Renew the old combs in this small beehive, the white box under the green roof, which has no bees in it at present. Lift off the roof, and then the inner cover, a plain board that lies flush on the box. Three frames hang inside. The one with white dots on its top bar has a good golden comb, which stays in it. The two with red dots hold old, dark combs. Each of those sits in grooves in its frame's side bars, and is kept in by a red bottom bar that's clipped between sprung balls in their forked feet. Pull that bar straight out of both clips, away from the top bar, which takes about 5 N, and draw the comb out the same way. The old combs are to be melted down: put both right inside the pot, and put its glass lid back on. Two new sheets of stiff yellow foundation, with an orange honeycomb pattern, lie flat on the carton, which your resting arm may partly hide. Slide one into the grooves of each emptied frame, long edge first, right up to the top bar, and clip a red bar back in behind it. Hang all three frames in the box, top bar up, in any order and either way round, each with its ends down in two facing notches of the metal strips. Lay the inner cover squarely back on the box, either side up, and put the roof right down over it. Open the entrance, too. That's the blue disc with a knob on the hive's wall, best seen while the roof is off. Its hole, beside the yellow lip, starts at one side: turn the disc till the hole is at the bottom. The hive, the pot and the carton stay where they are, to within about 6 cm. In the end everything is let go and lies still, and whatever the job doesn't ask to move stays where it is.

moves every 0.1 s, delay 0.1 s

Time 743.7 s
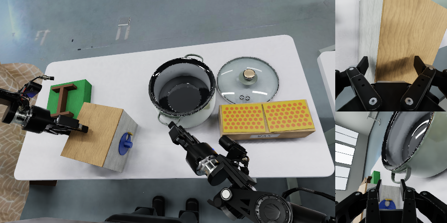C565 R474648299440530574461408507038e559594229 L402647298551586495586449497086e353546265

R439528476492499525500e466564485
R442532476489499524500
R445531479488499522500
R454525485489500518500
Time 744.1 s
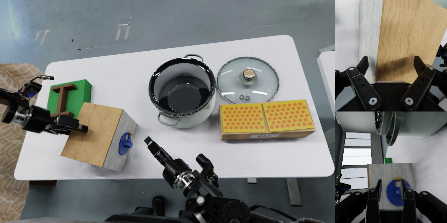C565 R451659292431517571493402517038e547614226 L402647298551586495586449496086e353546265

R461522487490500515500
R471515491493500511500
R479511494495500508500e478517486 Le505496502
R489505497498500505500e488510488 Le505496502
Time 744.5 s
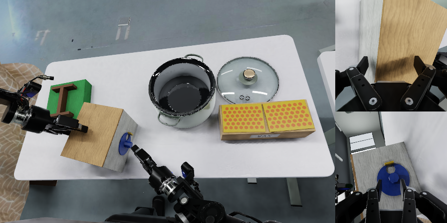C565 R439665289429512569509404527038e536623224 L401647298550586495586450497086e353546265

R496506496
R498502498 L502500500
R499501499
hold
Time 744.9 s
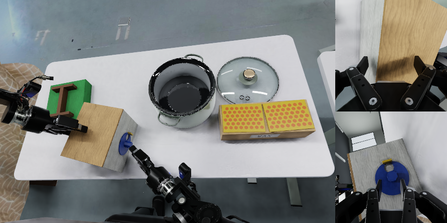C565 R439666288429512569511404528038e533625222 L401647298550586495586450496086e354545265

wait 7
R493502507 L500505501
R486504515 L500511503
R484502517 L499512502
R485500514 L499511501
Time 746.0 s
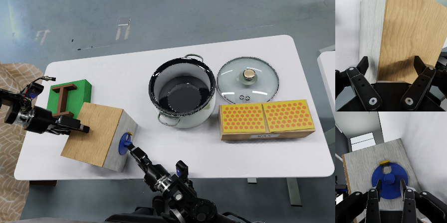C565 R435668292429512569511405528038e530626224 L402650298551586495586449496086e355547267

R492500508500500500480 L499506500
R497499504500500500480e496502497 L497505499
R500499502500500499486e499502496 L497504499
R500500500500501500494 L497504499
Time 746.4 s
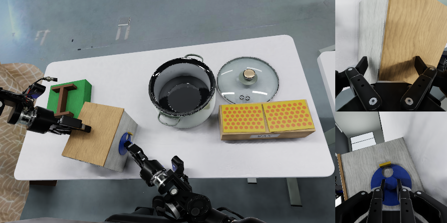C565 R433668294428512569511405528024e527627225 L403650299552586495585448496088e355548267

R500500500500500500494 L497504499
R500500500500500500494 L497504499
R500500501500500500504 L488504501
L479504503
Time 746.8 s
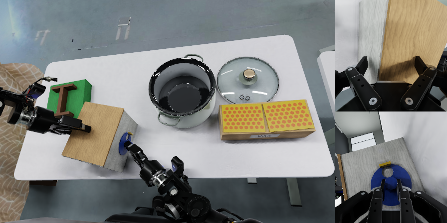C565 R433668294429512569511405528024e527627224 L402650299552585495585448496088e355548267

R500500500494500501500 L472504504
R500500500488500502500 L471504505
R501500500484500503500 L473504504
R501500500483500504500 L475504504
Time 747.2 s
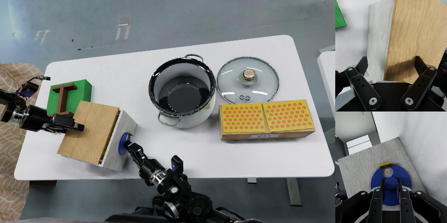C565 R432668294429520567515410542024e529627225 L394650301552585495585448495088e353549266

R501500500483499504500 L482495502
R501500500483499504500 L489486500
R501500500483499503500 L494485499502496499500
R501500500483500503500 L495489499505494495500
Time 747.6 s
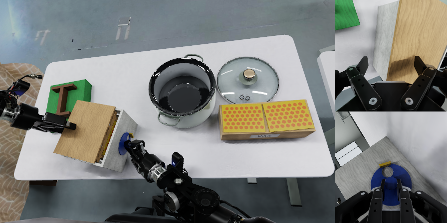C565 R432668294426531560520425563024e532625226 L390647301552586497586448497087e350548263

R501500500484500503500 L491494496506490493495
R501500501484500504500 L490496496507487491495
R501500500483499504500 L491497496506489492493
R500500500483499503500 L493499495504492494495
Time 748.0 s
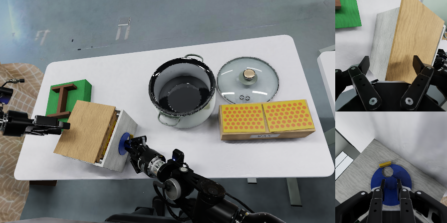C565 R432668294424540551525445580024e533624228 L387645300560579512579439504081e343548255

R501501500483500503500 L494499496503493495500e485507481
R501500500483500503500 L494499496503493495500e486508481
R500500501483499503500 L491499496505490493500
R500501501484499503500 L490498494507488491500
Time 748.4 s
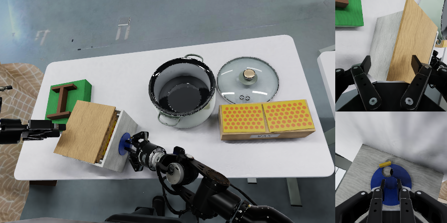C565 R432668293421547540527468591024e532622231 L385644299565572524573432508078e337550247

R500501501484500504500 L489498493507487491500
R500501501483500504500 L488499492506486491500
R500501501482500503500e499491518 L488498492505486491487
R500501500483500503500e500489520 L487498490505486491487
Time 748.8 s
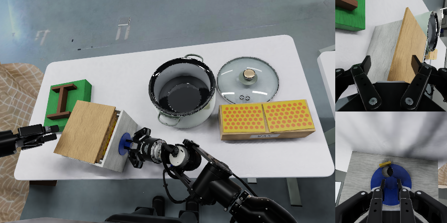C565 R432668293418550528529494596024e531621236 L382643298567560543561422513074e334552239

R502501501484499503500 L489499492504488493475e494506484
R502501501483499503500 L491501492502491495482e495506487
R501501501484500503500 L493500495502492495489
R501501501485500502500e496488518 L493500495502493495500
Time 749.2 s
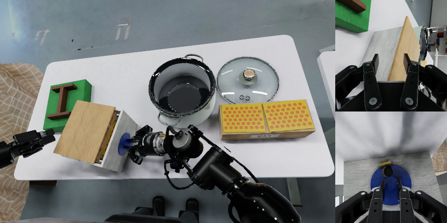C565 R432668293414550515527518594024e530617242 L379642296566551556551416516049e331555234

R501501501488500502500e499486518 L492499494503490494500
R502501502492499501500 L489500491504486492500
R502501501496499500500 L489504488504485490492
L489504487506483488492e493536450
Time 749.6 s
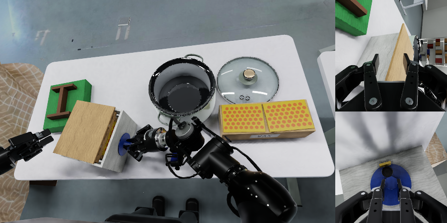C565 R432667293413548508526532591024e529614247 L378640296563542565542411517046e330559228

R501501501500500499514e504491508 L487504487508479487493e497545437
R501501501500500499514e505489509 L480503486509475485500e501550427
R502499502501500499510 L473503486510470485500e508554419
R502498503 L467502486510468486500e516554415
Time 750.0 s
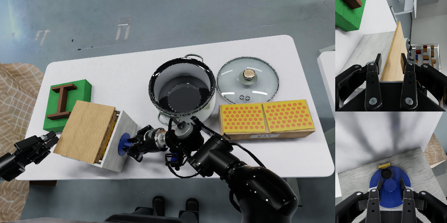C565 R432668293413549508527532591037e530612249 L383641294561528574527405514040e330571217

L466503486508471489500e520545426
Re502492507 L474505488505478492500e521532446
Re502490508 L490505493503488494500
R501498504 L498502497503493495500
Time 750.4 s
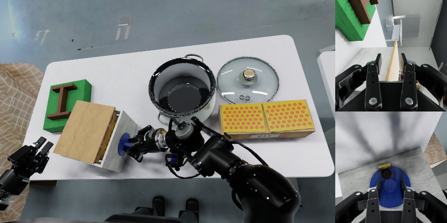C565 R432668292413549508527532591037e530611250 L376641292540514590511401511040e335586197

R501498503 L498502497504491494500
L498503497505488492500e530532470
L498503497504490493500
Re501493506 L498503497503492495500
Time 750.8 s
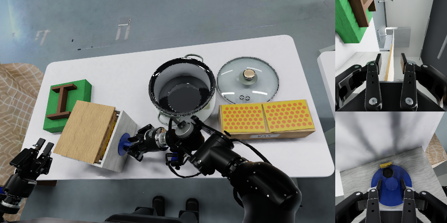C565 R432668293413549508527532591037e530609251 L376641291529505596500400505040e342594190

Re501493506 L499502498502496498500e514511490
R501499503 L499502499e508505494
R500498502 L498502499
L499502499
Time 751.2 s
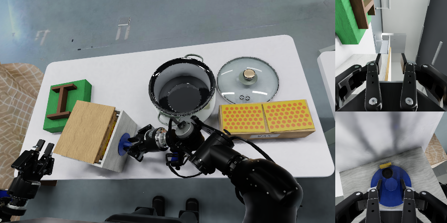C565 R432668293413549508527532591037e531608252 L376641291526502597498400503040e347598186

L499502499
L499502499
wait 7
R511494500 L508500499
R522487500 L516500499
R524485501506499499500 L518499498
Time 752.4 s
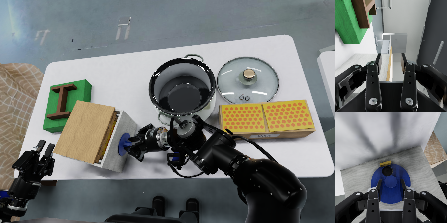C565 R436665293413549508526532591037e534606251 L378642290526503597499400503040e348599185

R519485501512498499500 L515499498e518509487
R516480500520496499500 L514499497e522510485
R516477500525496498500e526478493 L512499497
R517474499527495498500e527476492 L513499497
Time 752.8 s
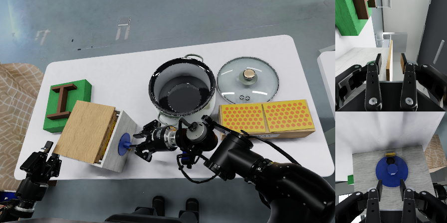C565 R442657293414547517523506597037e544600248 L384642289526503597499400503040e354602181

R519470501528494497500 L513499497
R521467502527494498500 L508499498e514504492
R522466500527494498500 L503499500e514505492
R524463502527493498495 L499498501500500499461
